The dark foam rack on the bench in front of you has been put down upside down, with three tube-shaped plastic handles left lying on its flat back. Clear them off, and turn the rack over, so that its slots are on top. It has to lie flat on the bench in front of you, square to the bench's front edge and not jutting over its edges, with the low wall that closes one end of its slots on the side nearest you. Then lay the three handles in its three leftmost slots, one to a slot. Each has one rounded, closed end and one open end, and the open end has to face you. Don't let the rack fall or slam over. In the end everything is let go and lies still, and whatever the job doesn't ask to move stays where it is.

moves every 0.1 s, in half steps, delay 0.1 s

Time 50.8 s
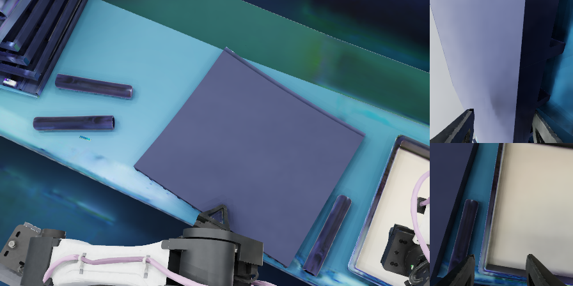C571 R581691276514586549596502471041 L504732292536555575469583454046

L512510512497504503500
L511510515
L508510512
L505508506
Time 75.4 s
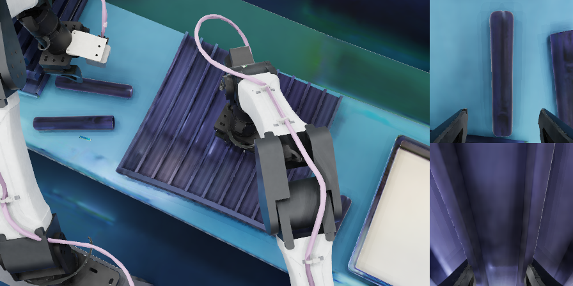C571 R512728328492599489590502455037 L429714367520598494482498402056

R510546483488504499490
R509552481488504499490
R510560478488504499490
R510566474487504499490
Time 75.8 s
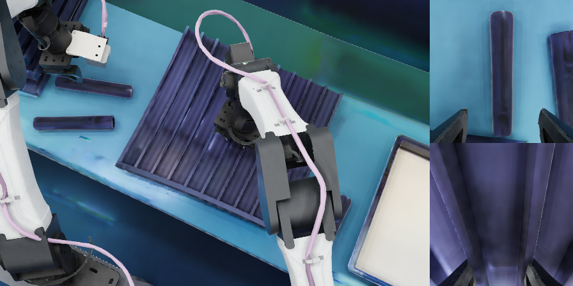C571 R512728329492599490589502455037 L429714367520598494482498402056

R509568476488504499490
R510566478488504499490
R507564482491504500490
R508562483491502500490
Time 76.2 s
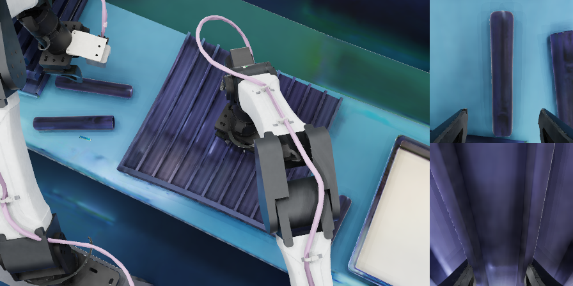C571 R512731328493599488589501455037 L429714367520598494482498402056

R506560484493502499490
R508564483493502499490
R508568483493502499490
R506572484493502499490
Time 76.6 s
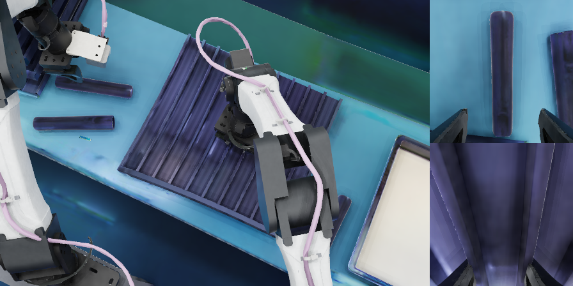C571 R512732328493599488589501454037 L429714367520598494482498402056

R508570483493502499490
R506568484494502501490
R506566484494502501490
R508566483494502501490
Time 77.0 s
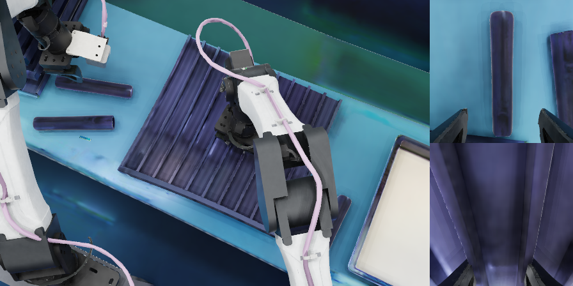C571 R512733328493599488589501454037 L429714367520598494482498402056

R507566482494502501490
R506564484494502501490
R507562482491502500490
R500500500500500500490
R500500500
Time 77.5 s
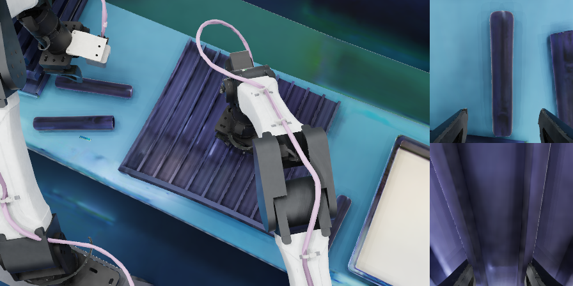C571 R512734329493599487589500454037 L429714367520598494482498402056

hold
hold
R499502498500500500526 L501514502
R499502498500500500526 L503528501
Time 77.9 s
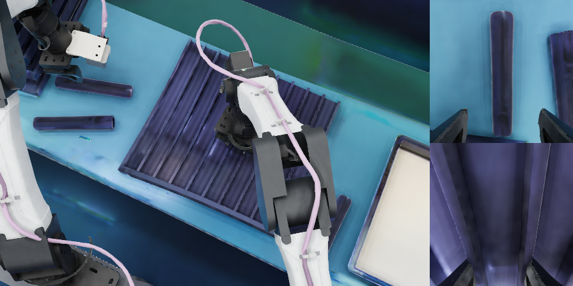C571 R512734329493599488589501454043 L429714367520598495482498402056

R499478498500500500518 L503544501
R501454488 L503556497498502501500
R506426484 L503558497
R511400480 L504554498
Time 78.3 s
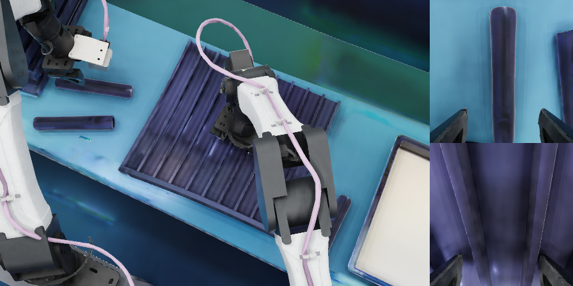C571 R512732330492599490589502454061 L429721367520598494482498402056

R532410459499500498500 L503542503
R553432441502502495500 L503536503
R564460432505502491500 L503532503
R567478444511500491500 L503530501
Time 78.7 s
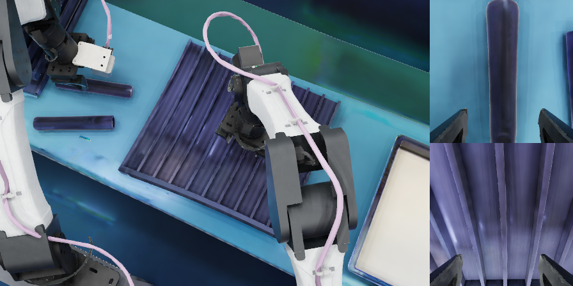C571 R519721320493599490587501452061 L429726368520598495482499402056

R565484454516498491500 L504530498
R565482458517496490500 L504530498
R566480462520496491500 L504528498
R567480464520496491500 L504528498
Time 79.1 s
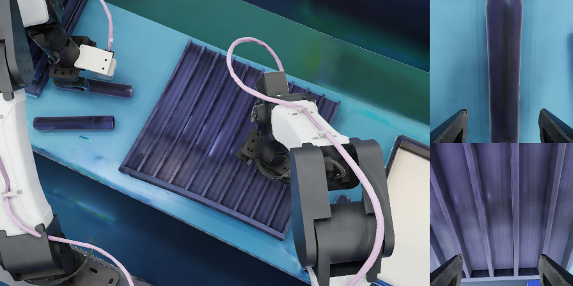C571 R528720310496600495587501450061 L429729368520598495482499402056

R566480462519496489500 L504526498
R567482459519496489500 L504526498
R568482456518494487500 L504524498
R567484455517494488500 L504524498
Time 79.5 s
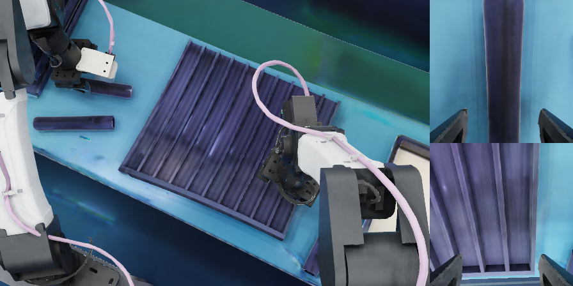C571 R538718301499600502586502449061 L429731367520598495482499402056

R568484456517494488500 L504522500
R566484457517494488500 L504524500
R565486458515494489500 L504524498
R547488473511494491500 L502520499
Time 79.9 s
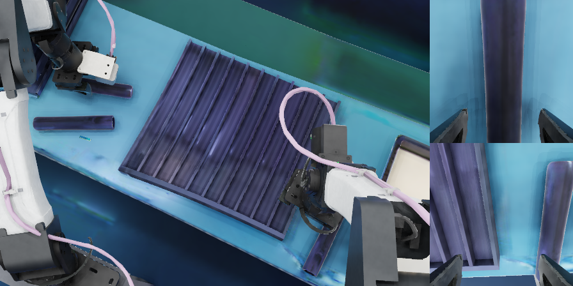C571 R548716291503600509586502448061 L429734367520598495482499402056

R539490480509494491500 L503518501
R533492481508492492500 L503516501
R531492475505494491500 L503516501
R530492478505494491500 L503514501
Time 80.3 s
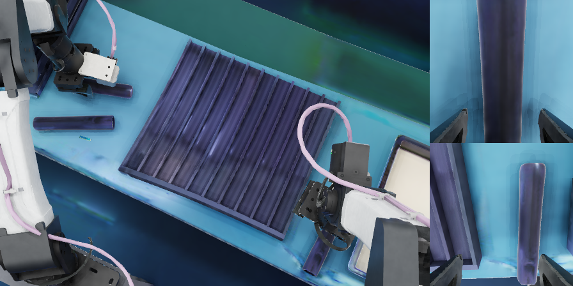C571 R553715287505599514586503449061 L429735367520598495482498402056

R524494480503494492500 L503512501
R521494484504494494500 L503512501
R519494485502496495500 L503512501
R518494486502496495500 L503512501
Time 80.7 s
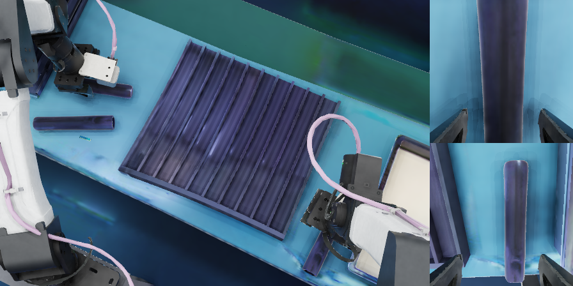C571 R556715285507598516586503449061 L429735367520598495482499402056

R518494486500496496500 L503512501
R515496485500496496500 L501510502
R512498488 L501504506
R507498490 L498498510
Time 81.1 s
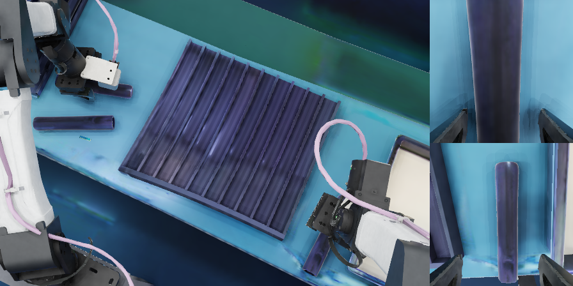C571 R558715283507598517586503449061 L430737366520598493481497402056

R504498494 L497498508
R504498494
R503498492
R503498492 L498502496
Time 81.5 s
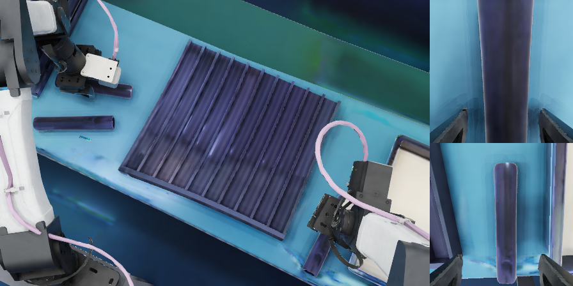C571 R558714283508598518586502450061 L430737368520598495481499402056

R501498493
R502498495
R501500493
R500500496
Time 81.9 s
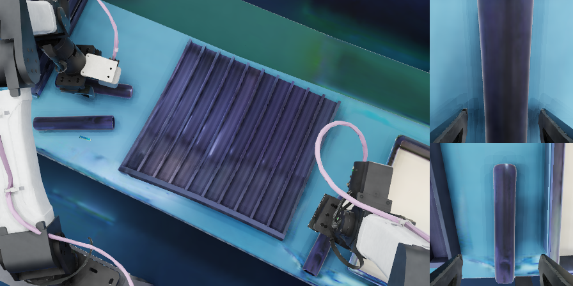C571 R559714283509598518587502451061 L430737368520598495481499402056

hold
hold
hold
hold
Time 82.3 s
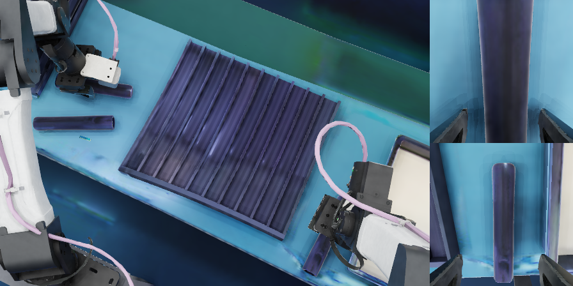C571 R559714283509598518587501451061 L430737368520598495481499402056

hold
hold
R500500500500500500482 L501500497500502500465
R500500500500500500482 L501500497500502500465
R500500500500500500490 L501500497500502500481
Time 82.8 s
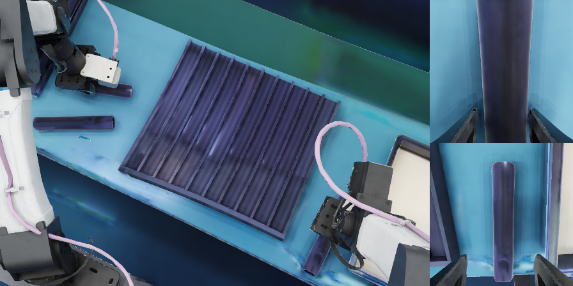C571 R559714283509598517587501451044 L430737368520598495481499402031

L501500497500502500491
L501500497500502500491
L501500497500502500491
L501474497
L501448497
L503418497
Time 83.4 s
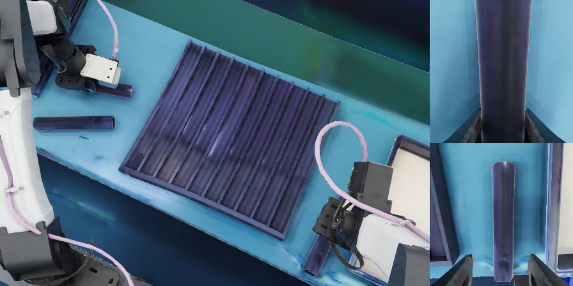C571 R559714283509598517587501451044 L430737367520598494481498402031

L504390500
L504388514
L516400511506486499490
L529420496502472499490
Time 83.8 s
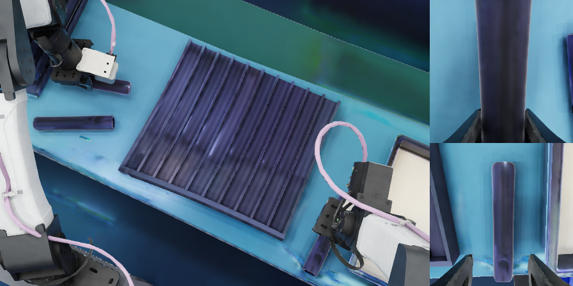C571 R559714283509598517587501451044 L431725366519598495482498402031

L542442481499458498490
L550450484502448499490
L551454497508442499490
L552458508513438499490
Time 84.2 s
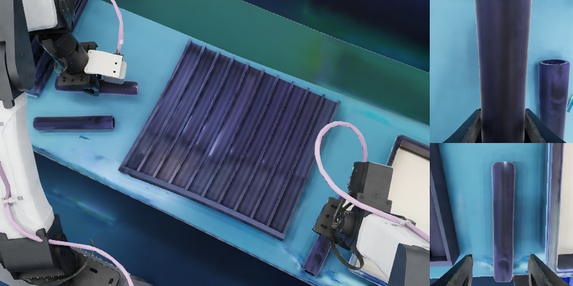C571 R559714283509598517587501451044 L437723358519598492498492400031

L552460514515436500490
L554462518515436500490
L554462518515436500490
L553462520515434500490
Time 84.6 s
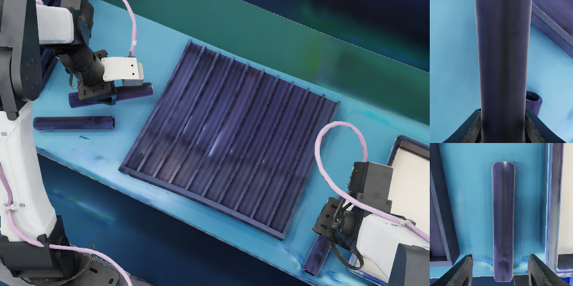C571 R559714283509598517587501451044 L446722354519598497524493403031

L549462517515432500490
L550462519515432500490
L549462517517432499490
L550464519517432499490
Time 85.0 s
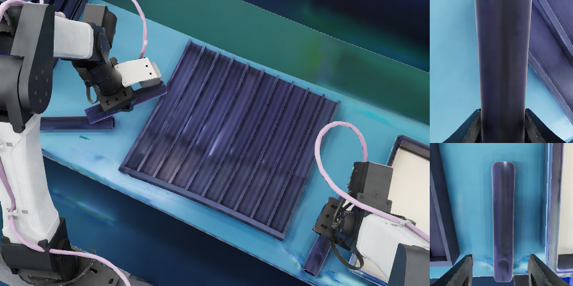C571 R559714283509598517587501451044 L455721349516599503552494415031

R500520500 L549464517517432499490
R500540500 L552464518517432499490
R500558496 L554466518517432499490
R500570491 L556466517517432499490
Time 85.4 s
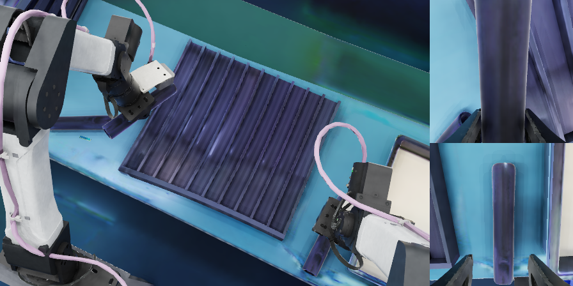C571 R559717283509598517587501451044 L463721345512599506571496429031

R502566495 L548476520516434497490
R503558503 L540482521516436497490
R501552508 L524500529516450497490
R501546506 L515512533516466497490
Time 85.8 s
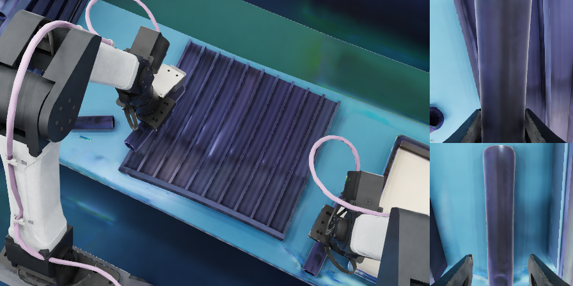C571 R559726281508598516587501450044 L469721342509599510586498449031

R500534504 L507514534514478496490
R499532503 L502518530512486497490
R500534500 L501516528510490498490
R498532496 L504508529512492497490
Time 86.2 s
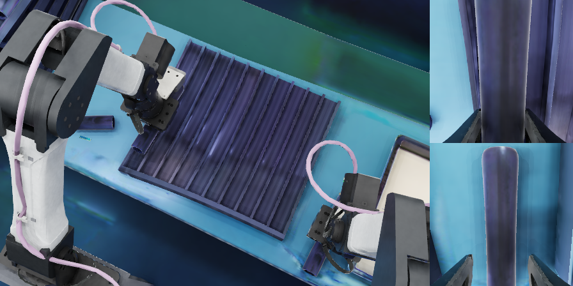C571 R559729282509598517587501450044 L470725343509599513589498454031

R498532496 L501508528510492498490
R499528498 L501506528510492498490
R499530498 L501508528510492498490
R498532496 L501508528510494498490
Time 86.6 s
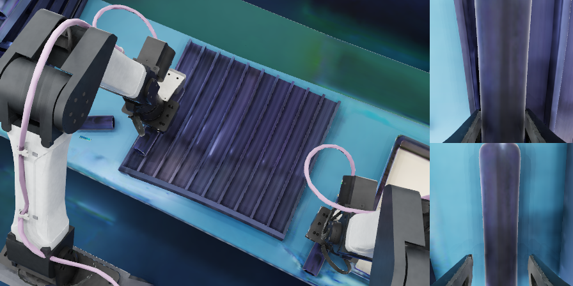C571 R559732282509598517587501450044 L470728343509599513589498454031

R499532498 L501508528510494498490
R500532500 L501510526510494498490
R501524502 L502508523508494499490
R500518504 L503506523508494499490
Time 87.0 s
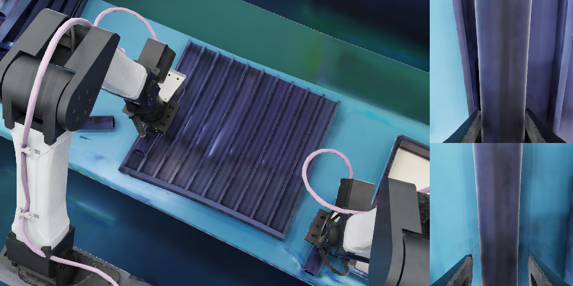C571 R559735281509598516587501450044 L470729344509599514589499454031

R501512506 L503504521508494499490
R500512504 L503502521506494499490
R499514503 L501502522506494499490
R499514503 L500502520505494498490
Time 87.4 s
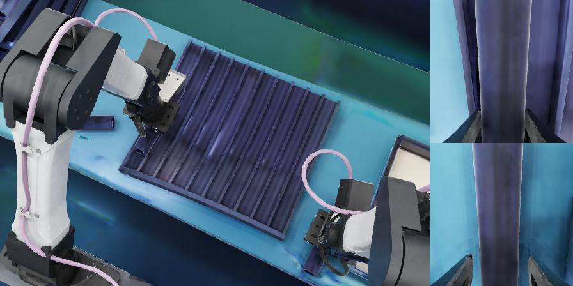C571 R559735282509598517587501450044 L470730344509599515589499455031

R500512500 L502500519505496498490
R500506500 L504500518506496499490
L504500518506496499490
L503500516505496498490
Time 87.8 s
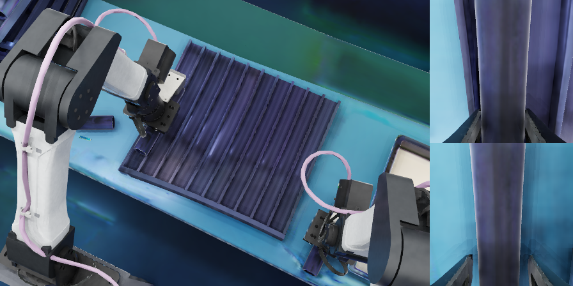C571 R559737282509598517587501451044 L470730344509598515589499455031

L501498517505496498490
L501498517505496498490
L503498516
L502498514
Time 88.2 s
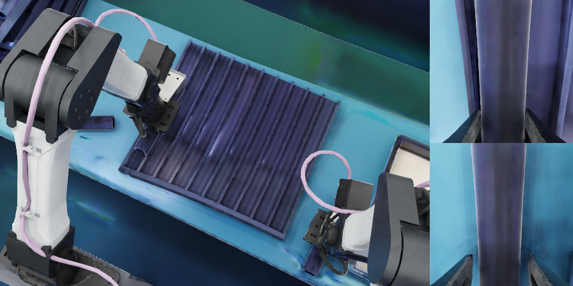C571 R559737282509598517587501451044 L470730345509598516590499456031

L502498514
L501496513
L503496512
L502496510
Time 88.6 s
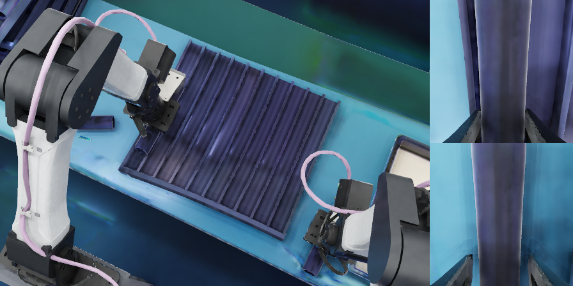C571 R559737282509598517587501451044 L470730345509598517590499456031

L501496508
L501494508
L501496506
L502496504
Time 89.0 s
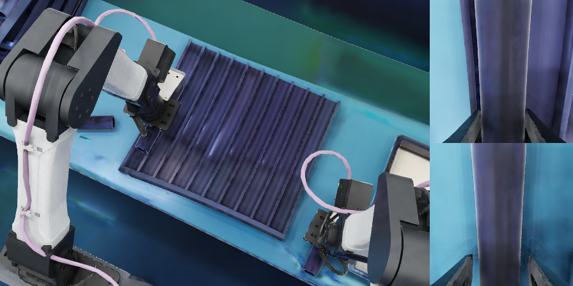C571 R559737282509598517587501451044 L470730346509598518590499457031

hold
hold
hold
R500500500500502500477 L498498496498500501516
